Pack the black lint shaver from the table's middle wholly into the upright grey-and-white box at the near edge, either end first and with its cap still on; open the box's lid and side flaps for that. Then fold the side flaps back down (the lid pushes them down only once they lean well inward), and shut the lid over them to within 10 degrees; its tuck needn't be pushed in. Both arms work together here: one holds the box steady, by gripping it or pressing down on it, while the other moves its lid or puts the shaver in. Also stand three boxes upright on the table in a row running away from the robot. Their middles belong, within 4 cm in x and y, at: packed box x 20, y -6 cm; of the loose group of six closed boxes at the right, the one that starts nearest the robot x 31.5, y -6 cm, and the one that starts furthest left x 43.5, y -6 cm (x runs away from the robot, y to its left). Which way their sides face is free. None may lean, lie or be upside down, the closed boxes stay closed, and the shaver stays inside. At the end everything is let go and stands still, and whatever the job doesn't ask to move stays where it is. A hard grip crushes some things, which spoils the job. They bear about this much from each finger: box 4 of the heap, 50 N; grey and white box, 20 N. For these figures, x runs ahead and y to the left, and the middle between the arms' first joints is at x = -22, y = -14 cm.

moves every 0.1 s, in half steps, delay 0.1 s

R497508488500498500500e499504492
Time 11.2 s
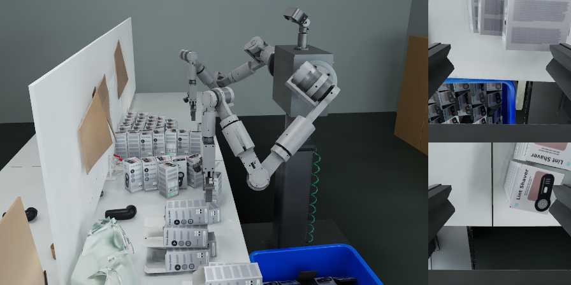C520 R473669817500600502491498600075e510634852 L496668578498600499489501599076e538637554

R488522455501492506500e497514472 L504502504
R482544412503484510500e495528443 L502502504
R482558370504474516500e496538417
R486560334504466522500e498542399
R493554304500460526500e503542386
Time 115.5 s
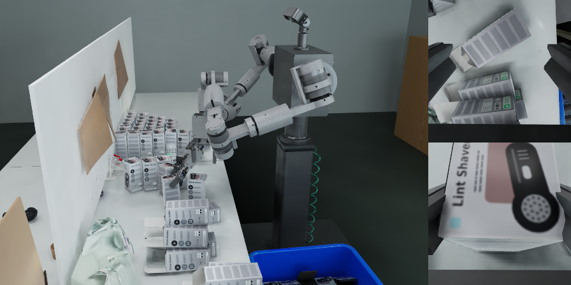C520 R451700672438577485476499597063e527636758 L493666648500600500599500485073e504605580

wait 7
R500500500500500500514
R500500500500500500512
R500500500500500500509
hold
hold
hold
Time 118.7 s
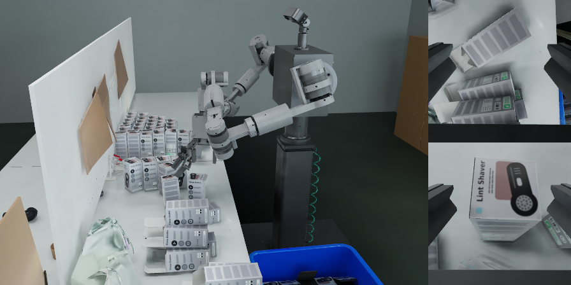C520 R457688674437576485476499597073e525636759 L493666648500600500599500485073e504605580

R506500499501494492500e504504502
R508498499501490490500e508506503
R508494499499486488500e510508505
R508494501499484486500e509510507
R503492506497484486500e511510507
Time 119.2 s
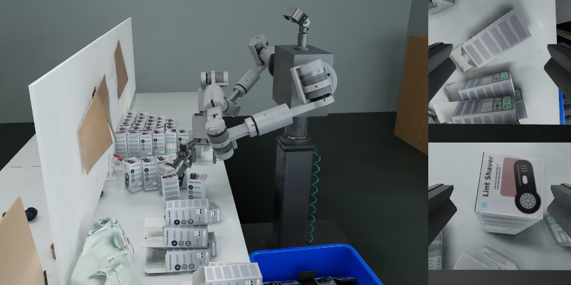C520 R458687673445581480467501594073e527637760 L493666648500600500599500485073e504605580

R497490510495482487500e513512509
R493490515495480487500e513514509
R486488523493482487500e511512509
R479488532493482489500e511512511
R472490542493482493500e513512513
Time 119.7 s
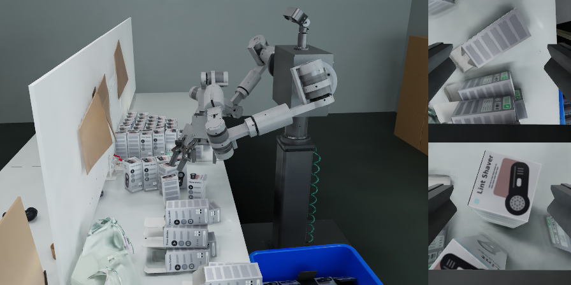C520 R456684677459585469451508587073e530640762 L493666648500600500599500485073e504605580

R465494549490484495500e513514513
R463498555492486497500e511512513
R460500562492490499500e509512513
R460502566492490501500e509512513
R463506567494492501500e507510513
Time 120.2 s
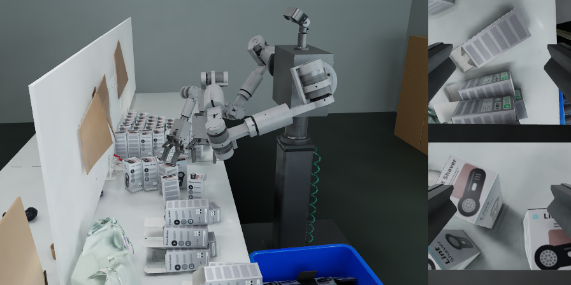C520 R447683690466584458439515578073e533643765 L493666648500600500599500485073e504605580

R466508565496494502500e505508513
R470510559498494504500e505508511
R477510552e507508509
R484508541498498502500e505506509
R490504525e503504506
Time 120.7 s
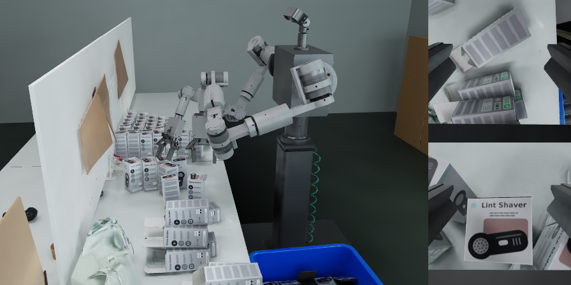C520 R440685704466582454435516574073e534645767 L493666648500600500599500485073e504605580

R495500512e502502502
R498498504
hold
R498500504
R498500504
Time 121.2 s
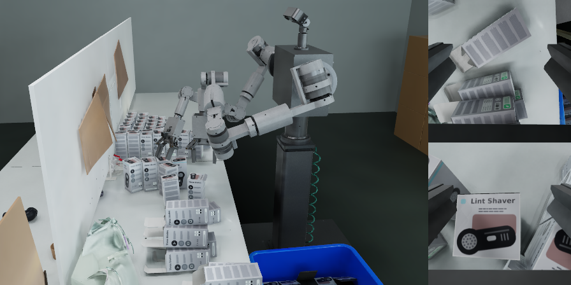C520 R440685706466582453435516574073e534645768 L493666648500600500599500485073e504605580

hold
hold
hold
R502504498
R504506496
R506508497500502502500e497516528
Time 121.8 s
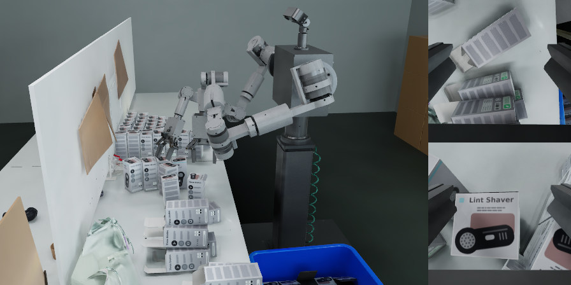C520 R440686707466582453435516574073e534646769 L493666648500600500599500485073e504605580

R504508498e492520537
R502508502
R502506500
R504506498500502500500e489510529
R504504498e484512537
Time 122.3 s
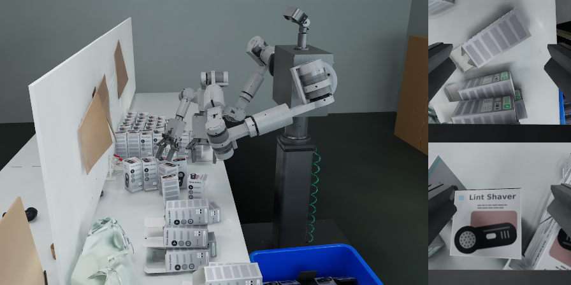C520 R441687706465581453435515575073e534648773 L493666648500600500599500485073e504605580

R502504502
R502504500
R502504498
R502504498e487506527
R502504498498502500500e483508533
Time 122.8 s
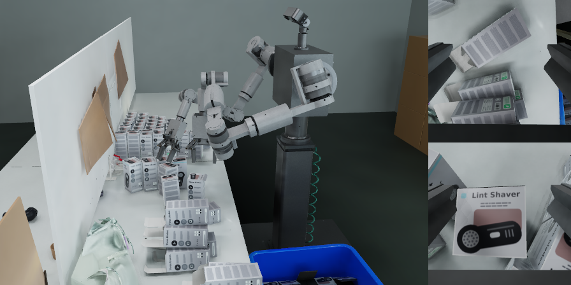C520 R442688706465581453436515575073e532650778 L493666648500600500599500485073e504605580

R500504502
R502504498
R502504498
R502502498e488502519
R502504498e486504523
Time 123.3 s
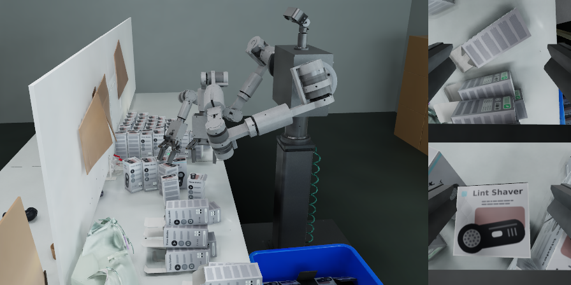C520 R442689705464581453436516576073e531651782 L493666648500600500599500485073e504605580

R502504500
hold
hold
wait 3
R502504498
R502508498502502500500
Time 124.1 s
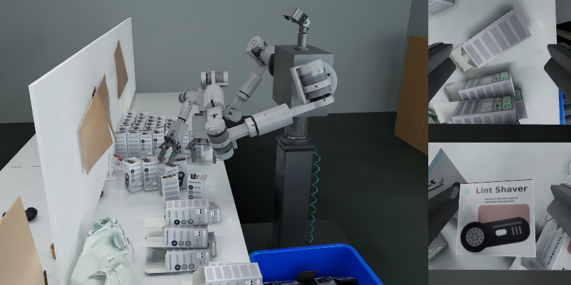C520 R443690705464581453436516576073e530652784 L493666648500600500599500485073e504605580

R504508498
R504508496502500498500e489500513
R504510496e486500517
R502510496
R505510494
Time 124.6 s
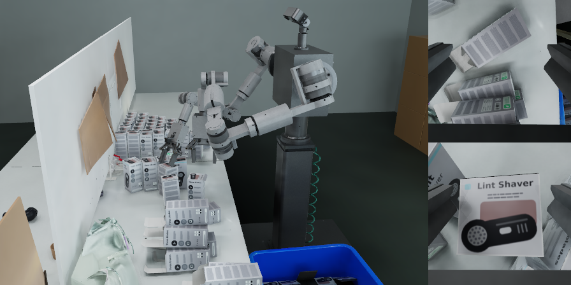C520 R444692704465582455437515576073e529652786 L493666648500600500599500485073e504605580

R505510494
R504506496
R504506496e493502515
R504508496e492502517
R502508498
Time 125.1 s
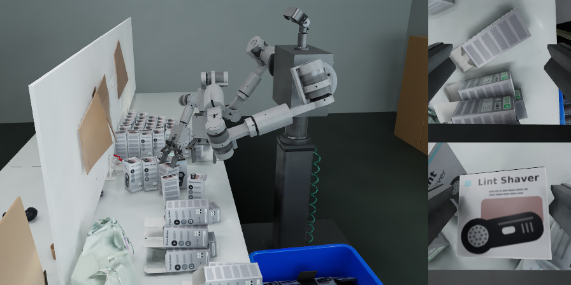C520 R445694703465582454437515576073e529652787 L493666648500600500599500485073e504605580

R500506498
R498506498
R498508500
R498508500
R500508500
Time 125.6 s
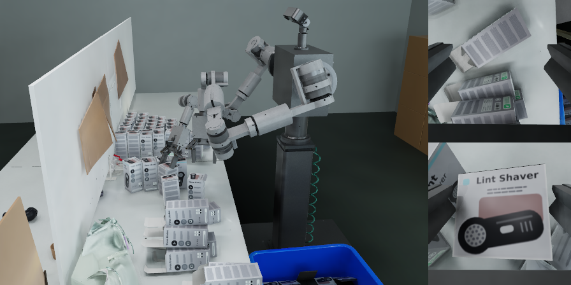C520 R444694701464581453437516576075e529653788 L493666648500600500599500485073e504605580

R500508502e493502513
R500508504e493502515
R500508504
R500508504
R500510504
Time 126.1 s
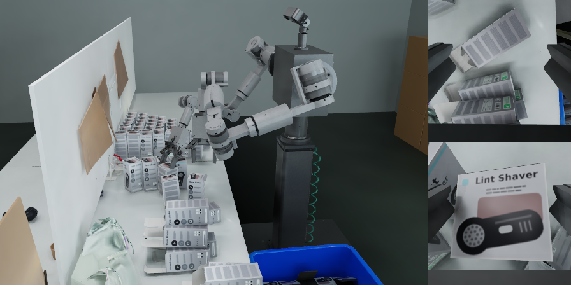C520 R444694700464580453438517576076e528653789 L493666648500600500599500485073e504605580

R502510504
R501510506
R501512506
R501512506
R501512506e495502514
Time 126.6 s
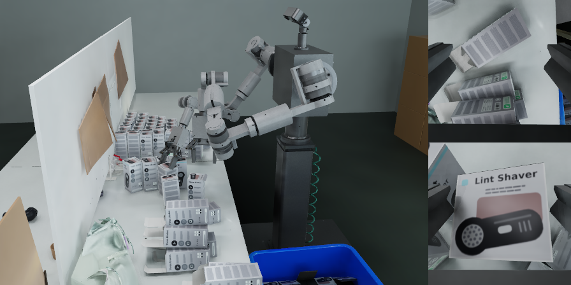C520 R444695700464580452438518576077e528653789 L493666648500600500599500485073e504605580

R501512506e493502513
R499514508
R501518510
hold
hold
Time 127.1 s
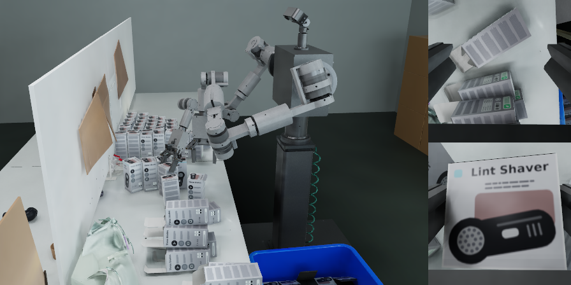C520 R444699703464582455437515576075e527653791 L493666648500600500599500485073e504605580

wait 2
R500500500500502500495
R500500500500502500495
R502500500500500500491
R502500500500500500491
R500500500500500500495
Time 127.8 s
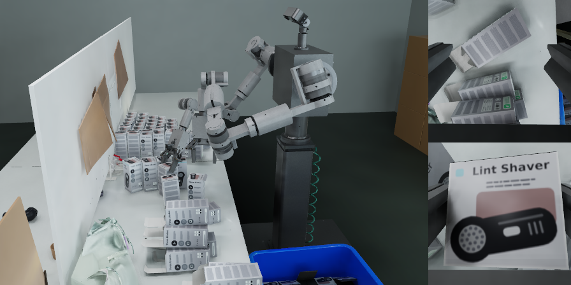C520 R444699703464582455438515577073e527653791 L493666648500600500599500485073e504605580

R500500500500500500495
R500500500500500500495
R500500502500500500506
hold
hold
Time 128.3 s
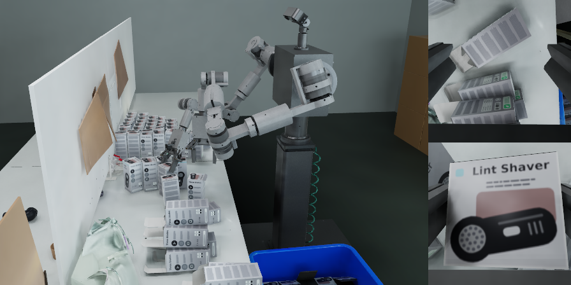C520 R444699703464582455438515577073e527653791 L493666648500600500599500485073e504605580

R499490494
R497480488
R497476488
R495474487
R493472489
R495482493
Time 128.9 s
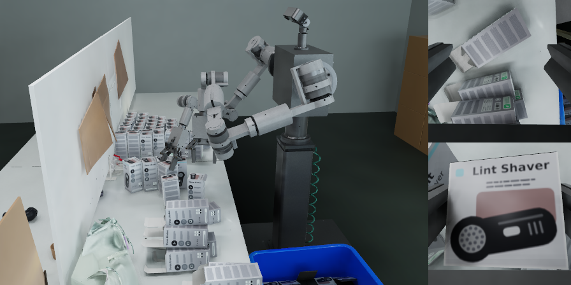C520 R444695700465582455437515577073e525651789 L493666648500600500599500485073e504605580

R498494498
hold
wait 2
R482498494498502502500e496496496
R443496483496504504500e484484482
R408492471493506507500e469468465
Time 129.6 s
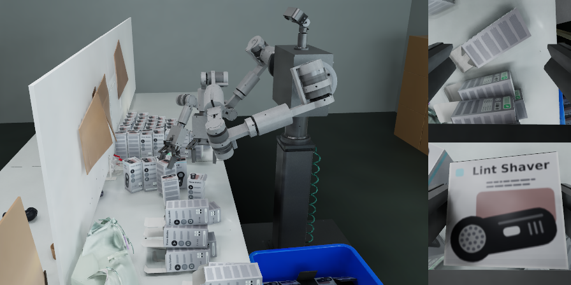C520 R441693699464581455438516577073e523649787 L493666648500600500599500485073e504605580

R397488464493506509500e466460459
R411490463493506507500e468458459
R444492475496504504500e479470472
R479494488e491488489
R496498498
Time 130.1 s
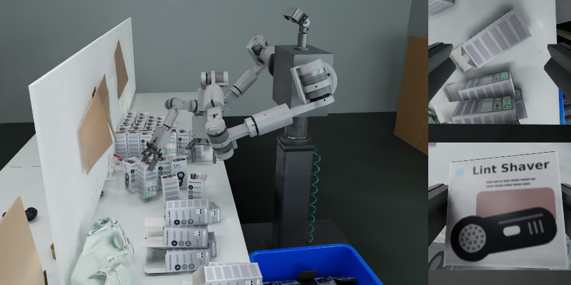C520 R421692692457577453441516579073e517642778 L493666648500600500599500485073e504605580

hold
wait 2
R499502490e496496496
R501504468500496498500e487482485
R504506442500494496500e477464470
R505506426503494494500e470450459
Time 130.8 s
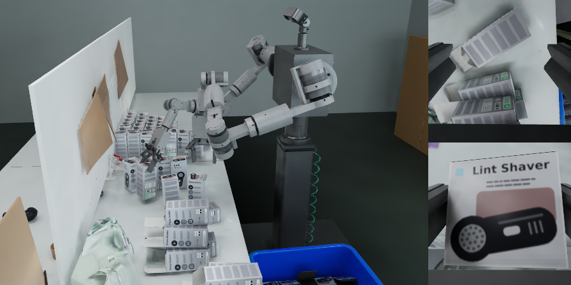C520 R421693688459578452440516578073e514638776 L493666648500600500599500485073e504605580

R505506424505494494500e468440453
R504506432504496496500e470438455
R505506446504496496500e476442460
R504502462504498498500e481450466
R502498478504500498500e490468479
